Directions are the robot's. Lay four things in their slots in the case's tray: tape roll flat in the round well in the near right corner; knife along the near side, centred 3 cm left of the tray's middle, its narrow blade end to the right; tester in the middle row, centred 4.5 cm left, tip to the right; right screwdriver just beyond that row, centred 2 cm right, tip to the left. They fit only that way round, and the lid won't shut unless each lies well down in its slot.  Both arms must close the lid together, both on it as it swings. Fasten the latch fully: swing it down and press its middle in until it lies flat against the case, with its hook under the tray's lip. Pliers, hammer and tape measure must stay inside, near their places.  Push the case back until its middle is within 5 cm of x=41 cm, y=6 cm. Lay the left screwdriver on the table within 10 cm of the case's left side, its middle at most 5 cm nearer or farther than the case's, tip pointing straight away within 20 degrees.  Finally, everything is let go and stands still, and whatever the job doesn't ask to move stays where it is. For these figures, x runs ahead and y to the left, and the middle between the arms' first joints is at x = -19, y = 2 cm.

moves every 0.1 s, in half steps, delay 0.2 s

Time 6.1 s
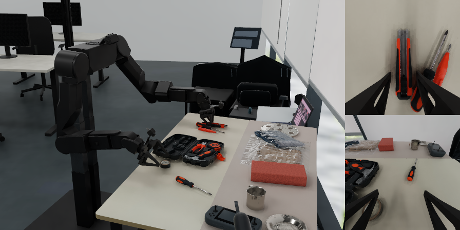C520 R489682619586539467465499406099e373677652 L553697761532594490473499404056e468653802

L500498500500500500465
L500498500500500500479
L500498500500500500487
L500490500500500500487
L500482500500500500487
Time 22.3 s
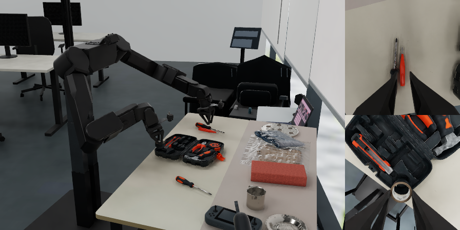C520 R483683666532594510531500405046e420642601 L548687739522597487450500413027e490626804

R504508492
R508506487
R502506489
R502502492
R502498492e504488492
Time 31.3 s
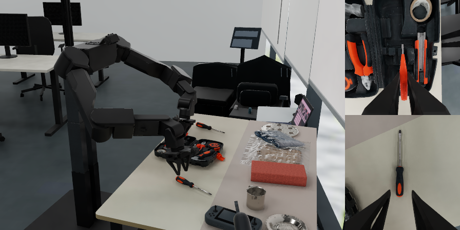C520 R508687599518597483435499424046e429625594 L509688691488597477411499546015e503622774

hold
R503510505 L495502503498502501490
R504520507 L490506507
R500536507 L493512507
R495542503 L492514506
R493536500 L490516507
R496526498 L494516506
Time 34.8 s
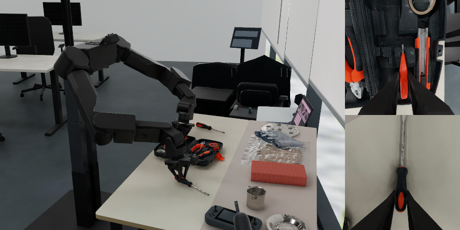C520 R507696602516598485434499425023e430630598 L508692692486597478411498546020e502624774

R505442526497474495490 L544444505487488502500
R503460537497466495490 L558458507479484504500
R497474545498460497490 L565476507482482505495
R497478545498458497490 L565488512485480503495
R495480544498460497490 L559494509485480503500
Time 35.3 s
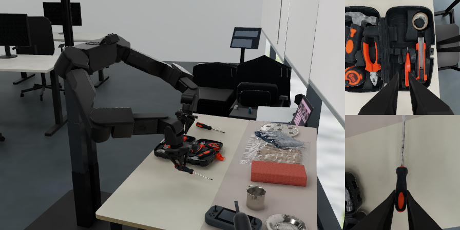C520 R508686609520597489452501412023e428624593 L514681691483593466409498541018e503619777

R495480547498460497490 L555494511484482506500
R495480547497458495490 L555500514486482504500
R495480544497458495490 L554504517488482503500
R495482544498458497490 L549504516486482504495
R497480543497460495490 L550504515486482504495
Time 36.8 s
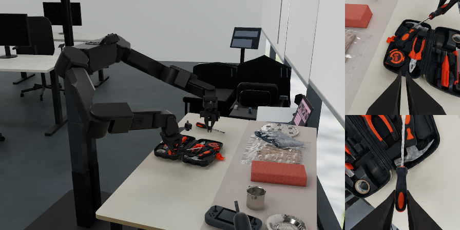C520 R501684641519597513551502414023e429618591 L545681694495570429400500508009e501623780

R501488552498460497490 L534504504488488501500
R503488551499458496490 L534504504490490499500
R505490547498462497490 L526506502493492500491
R504494538496468498490 L517506501496494501491
R507496524498480497490e518500512 L509502499
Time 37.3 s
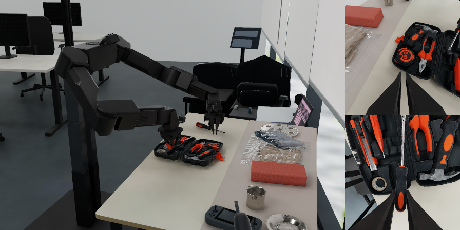C520 R498682657513597522581503442023e436616595 L552684695500563423400499499000e502623777

R508504516498486497490e512506511 L509504499
R504510514499488498490 L511504498496496501500
R503512515499490498490 L511504498
R501514512499494498490 L507500500
R501516504 L504500499
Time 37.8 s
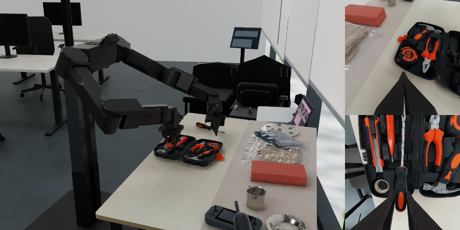C520 R499683661511597523588501453023e439616597 L553686695501562421400499497000e502624776

R499520503 L504498499
R499518506 L504498499
R499516506 L504500499
R499514506 L503504498
R501510504
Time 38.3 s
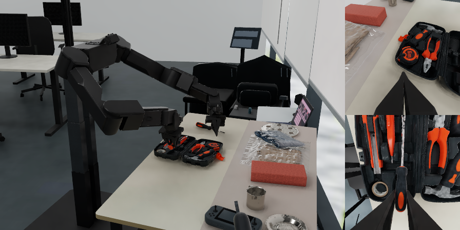C520 R499686661511597523589501454023e440618598 L554686695502562421400499497000e502624775

R501506504
R502502506
R501502504
R501502504
R501502504
R501500504
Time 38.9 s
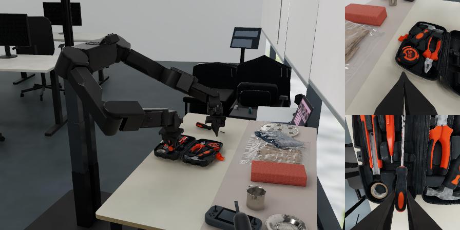C520 R499687661511597523589501454023e440619599 L554687695502561421400499497000e502624775

hold
hold
hold
R500502500500496500490
R496508501500492500490
R497516499
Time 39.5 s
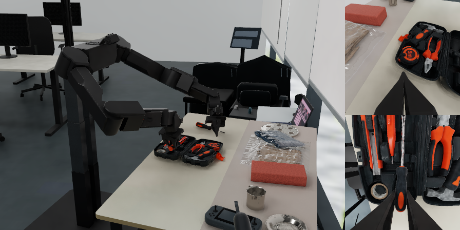C520 R499688662511597523590501456023e440619599 L554687695502561421400499497000e502624775

R499520498
R500520500
R496522501
R496520501
R497512499
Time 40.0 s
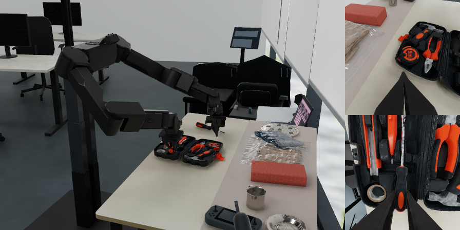C520 R499691662511597523591500458023e441619600 L554687695502561421400499497000e502624775

R497512499
R497516499
R496518501
R496512501
R496510501
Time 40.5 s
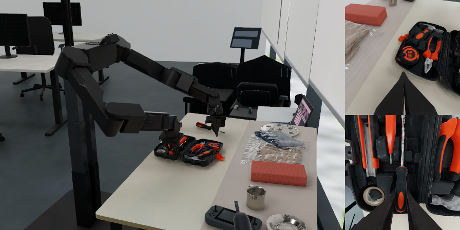C520 R499694662511597523591500458023e441621601 L554687695502561421400499497000e502624775

R496510501
R496510501
R496508501
R496506501
R496504501
R497504502
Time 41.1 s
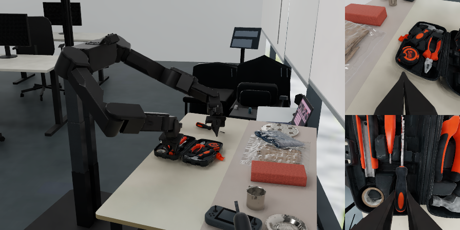C520 R499694662511597523591500458023e441621601 L554687695502561421400499497000e502624775

hold
R503494501
R503494498
R502494499
R502494499
R503494501
R503496501
hold
R500496500502498499514
hold
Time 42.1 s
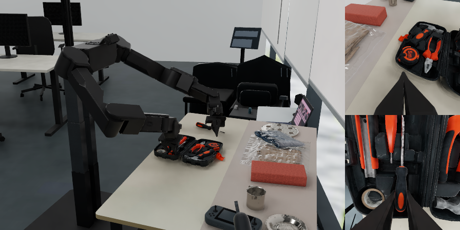C520 R498696662510597523591501458023e441622601 L554687695502561421400499497000e502624775

hold
R501500497500500500493
R501494497500500500492
R503488498500500500494
R506472498
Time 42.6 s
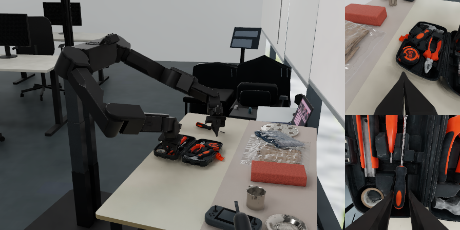C520 R498695662510597523591501459030e441621601 L554687695502561421400499497000e502624775

R508454497
R511438498504500495500
R513432491506502494500
R521448470510508493495
R527462461515512490495
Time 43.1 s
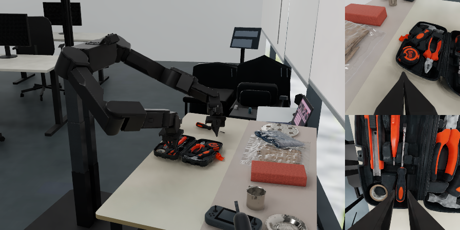C520 R499686662509596525591502459027e440618599 L554687695502561421400499497000e502624775

R535486441518518488492
R542500426523522487495
R532510433512520492500
R527520432511520495494e470520487
R532518440521520488494
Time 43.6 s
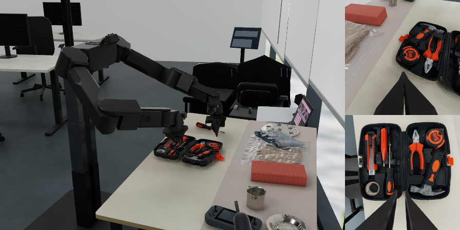C520 R507680655522590538587500451017e436616595 L554687695502561421400499497000e502624775

R528518441514520493500
R525520428512520492500
R537514430519522485500
R525518436513520494500
R520528432508518494495
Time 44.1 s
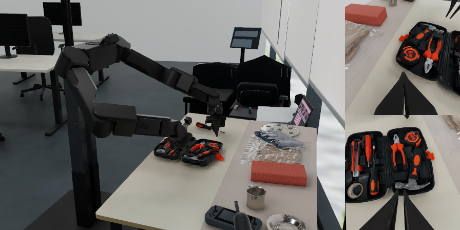C520 R515682645537579549581499441011e431619593 L554687695502561421400499497000e502624775

R527524439516518487495
R523542444512518492493 L497512499
R516556458506514498500 L496524498
R508556487504506502500 L492540498
R506554506 L488550501
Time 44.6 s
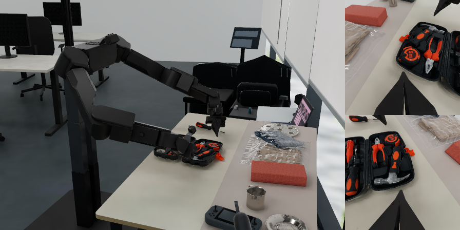C520 R521687632551569552572499431000e430622593 L554687694502561421400499496000e502624774

R501540504 L489550505
R494536499 L492544506
R499526506 L489536502
R505520518 L488526496
R507516524 L486520493
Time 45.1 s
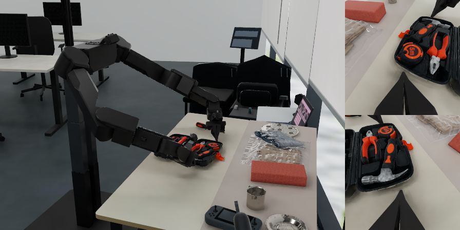C520 R523694631551568552571500430000e433625597 L554694693503560420400500496000e502625769

R503514519 L483520492
R502516513e499516510 L481520493
R499514510e497516507 L482518498
R502508513 L480514492
R503504515 L480508487
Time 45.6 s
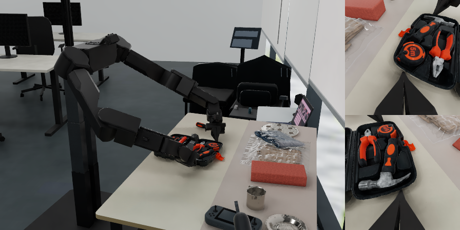C520 R525696635551569551571499430000e435626599 L554695692504562421400501496000e502626768

R504502517 L480508487
R504502521 L478506486
R504500521 L477506487
R503500519 L477506487
R502502518 L478506488
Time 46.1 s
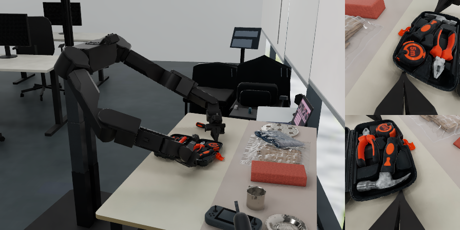C520 R525696635551570550571499429000e435627599 L554696691504563423400501495000e502626768

R502502518 L478506488
R502502518 L478506488
R502502518 L480506487
R502500518 L481506486
R501500516 L482506488
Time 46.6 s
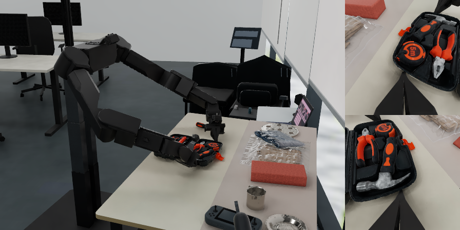C520 R525696635551570550570499429000e435627599 L554696692505563422400501494000e502627769

R501500516 L484504487
R501500516 L484504487
R501500516 L484504487
R501500516 L484504487
R501500516 L484504487
R501500516 L486504486
R501500516 L486504486
R501500516 L486504486
R507490517502498496500 L489494481497504499500
R513480520501498494500 L494482477498504497500
R513468520498498489500 L494470477496504493500
R512456521497496485500 L493458476492504491500
R504440521494494477500 L493442476487504487500
R503428519494492473500 L496426472482504481500
R499418524493490468500 L494416473480506477500
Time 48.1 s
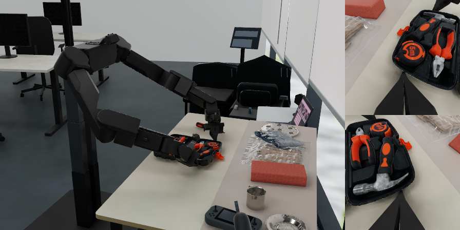C520 R526695634555570546568494427000e433628598 L553695692507563423400504494000e500628773

R498416526491492468500 L489416476483506478500
R488416529491492465500 L484416479482506473500
R483416533490490463500 L478414481480506470500
R476420540489490462500 L470418487480506470500
R470422542488490460500 L465422490480508470500
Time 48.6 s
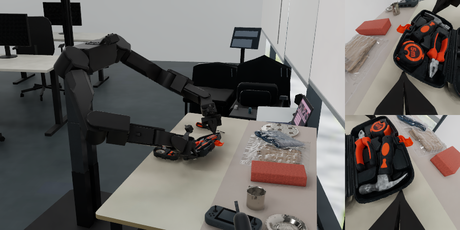C520 R525684634570561538565470430000e424628593 L551683693518554418402521493000e496629786

R462424544488490460500e444514484 L458426492479508468500
R457430548488490460500e446516488 L455430494481506467500
R457436550490490459500 L450440497482506469500
R451446552486488461500 L448444498480508470500
R449454553488488464500 L444454499481508472500e464520536
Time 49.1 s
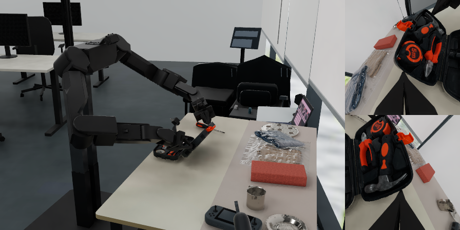C520 R519673637586542530551442437000e412631589 L545673696529538412411544489000e489632799

R447460554490488466500 L443460502485506474500e463522532
R444470556492488474500 L442470503485506481500
R442474558494488480500 L442476503488508482500
R439482560498488489500 L440486504493506490500
R436490562504488499500 L435494507498506501500
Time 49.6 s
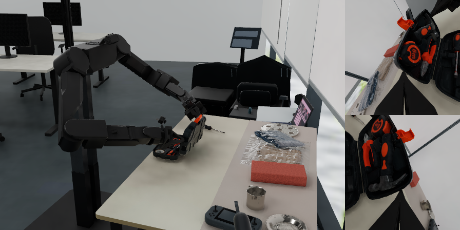C520 R510668642594522526533422446000e403635589 L535667701535521409422560484000e480636809

R432500564508488509500 L432502509502508511500
R431508565511486517500 L432512509505508518500
R429516566515486523500 L432520509510506522500
R428522565516486528500e473504499 L432526509512506526500
R431526565517486529500e476506499 L433530508513508530500
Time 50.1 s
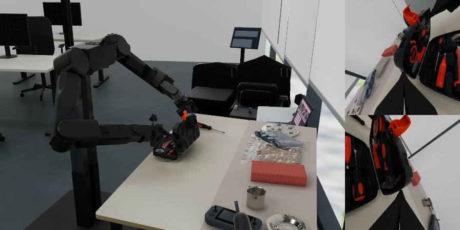C520 R499668647593526526536426443000e396635588 L523668706534526409418555485000e474634816

R439524560520488530500 L440530504511508531500
R451520552518488527500 L448530498509506528500
R454520547517490525500 L452530493509506528500
R461524543517490522500 L457534490510508527500
R467524541516490521500 L465534487507508524500
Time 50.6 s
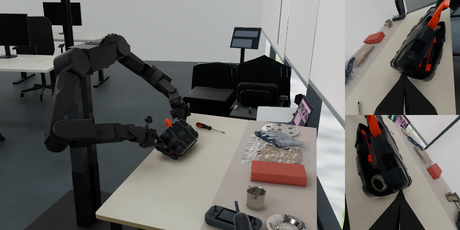C520 R488679653582547532555448434000e392636588 L513679712524546414406532491000e472632820

R479520533514492517500 L476530485504506521500
R488516525511492512500 L489526483504504517500
R496508519510494508500 L500514478501502512500
R504502517508496504500 L506504477500502507500e510516479
R508494516504494499500 L509496477
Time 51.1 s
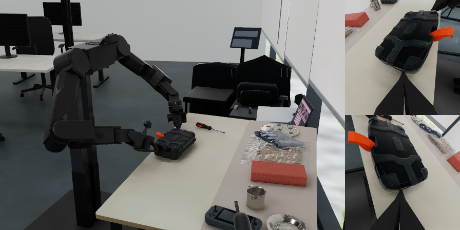C520 R481689656571559539565468431000e392636588 L506689714512558419401513495000e473633819

R508496516503494498500 L508496476
R505494511 L506496484
R501492504 L508494490
R494490492 L516490502
R487486477502498499500 L523484516
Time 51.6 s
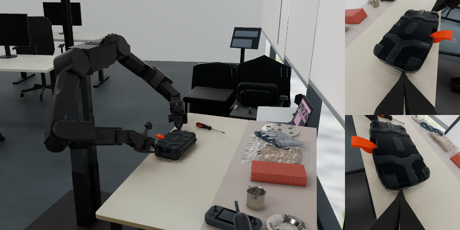C520 R481689656570559541566470431000e392636588 L507690714510558419401510496000e473633818

R480480470502504503500 L530466523
R477472469502510506500 L540450528502496496500
R476466475503518512500 L544440505508494494500
R472468490507524517500 L540442481514494496500
R474464505509520513500e472506502 L527454451513496498500
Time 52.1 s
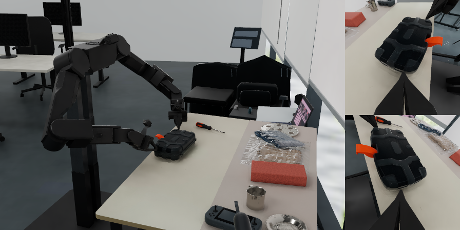C520 R479686655569559541563477426000e390634587 L506685715505558419400506498000e474632818

R476464511511518512500 L518470430513498501500
R483470504508518509500 L512484432512500504500
R487468523510518508500 L514492438517498503500
R487470530512522511500 L521496441519496504500
R489474534511512505500 L521494455511496502500
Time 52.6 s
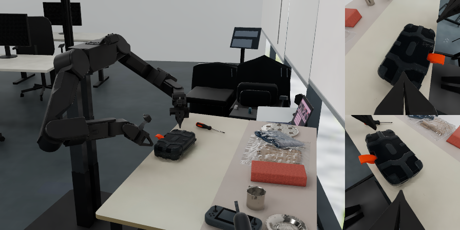C520 R475680655568566531548491413000e386637589 L507678701503568427400502498000e481634809

R495478547504516502500 L526500473509496499500e516508466
R500484550501530504500 L527510494513494501500e511504476
R495486565508512502500 L533506500507492500500
R495492568507508503500 L532496501503492498500
R504500543495524503500 L537496512504492495500
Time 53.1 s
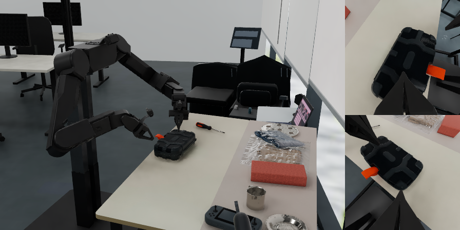C520 R475675669570567523530502405000e392651601 L505678690498573432400498500000e486638798

R507498572501520502500 L535496513502494496500
R500508579503518505500 L534496511502494496500
R507514553497522507500 L538496513504492495500
R507518550498518508500 L528498510503494498500
R505514533498510504500e505528559 L516500509
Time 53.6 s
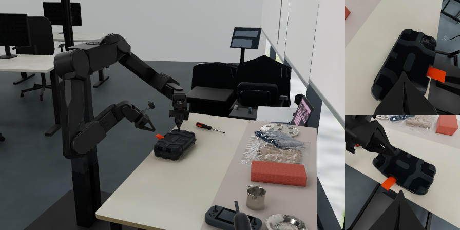C520 R477673682572569506508501400000e401666621 L507678690500574432400499498000e486638797

R501522519495510503500e490522547 L510502508
R500524507494514506500 L506500506
R504522517496510505500 L504500502
R507516510494510502500
R501520504496506505500
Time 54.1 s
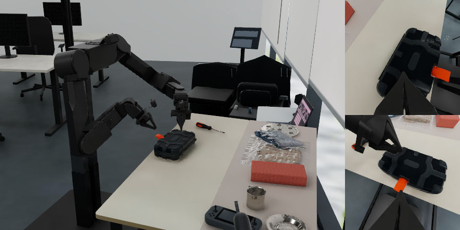C520 R478674690572570501500502400000e403672635 L509678691501574433400499497000e487637797

R499522503496504505500e479510523
R498524497495504503500e473512520
R497528495497506502500
R501522490494502502500
R501518487494502502500
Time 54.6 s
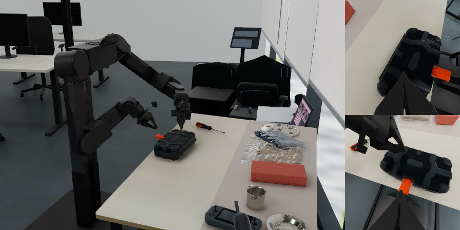C520 R478676694571570499495503400000e401675643 L509678691501574433400499497000e487637797

R501518487494502502500e482504502
R498518487495502503500e482504502
R497516488
R500510486
R503510486
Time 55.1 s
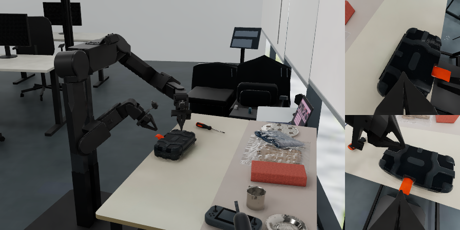C520 R478678694571571498495502400000e399676645 L509678691501574433400499497000e487637797

R501508487
R501510487
R501506487
R501506490
R501502494
R499502496
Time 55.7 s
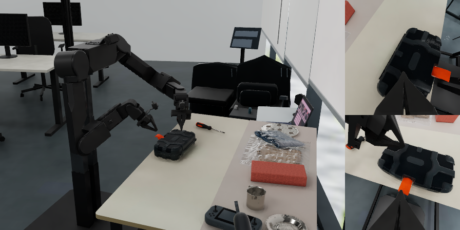C520 R478679694570571497494501400000e399676645 L509678691501574433400499497000e487637797

R499502496
R499502496
R499502496
hold
hold
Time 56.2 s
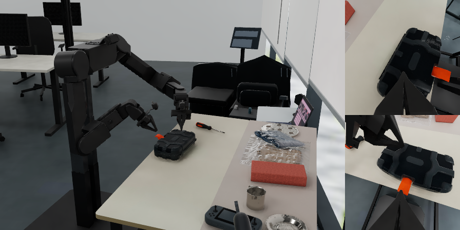C520 R478679693570571496494501400000e399676645 L509678691501574433400499497000e487637797

hold
R502502499499494503500 L500504500
R502502496499486506500 L502508499
R505498489500478507500 L503520498
R508492487501474509500 L501530494500498500500
R511482488501478504500 L498538494
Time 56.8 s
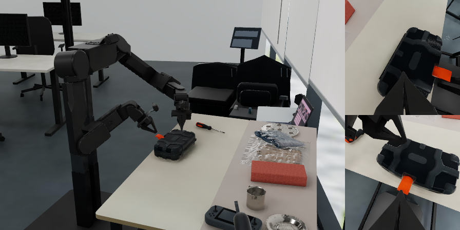C520 R477683693565576503504500400000e400675640 L510678691502574433400499496000e487637797

R510478493501484502500 L490540492
R503492498502492499500e499496488 L482540491
R502504499 L478538493
R497520502 L478528493
R490538507 L478522493
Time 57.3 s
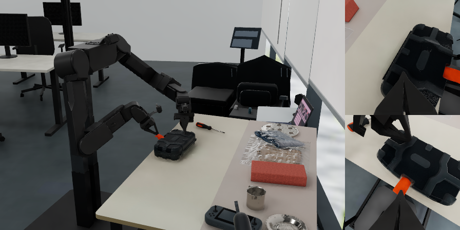C520 R480682691562578509516499401000e403671632 L513682691505574433400501494000e486638797

R491548504 L478522493
R491550501 L478522493
R496544501 L478522493
R499540498 L478522493
R508528494 L479522494
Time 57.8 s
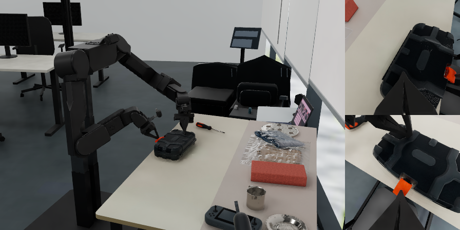C520 R480689691563577510516500401000e400672632 L513683691505574433400501494000e486638796

R513518491 L478522493
R519506489 L479522494
R524500489 L479522494
R508488497 L479522494
R491480504 L478522496
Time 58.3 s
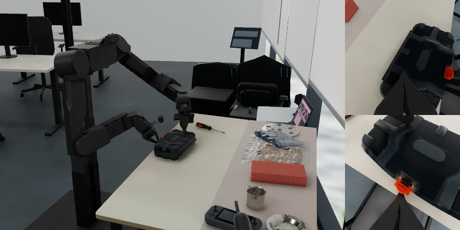C520 R481695690561579511517501401000e399672632 L513683691505574432400501494000e486638796

R491468508 L478520496
R493456512 L479520497
R508460509504496495500 L479520497
R519470504504496495500 L479520497
R518478502 L479520497
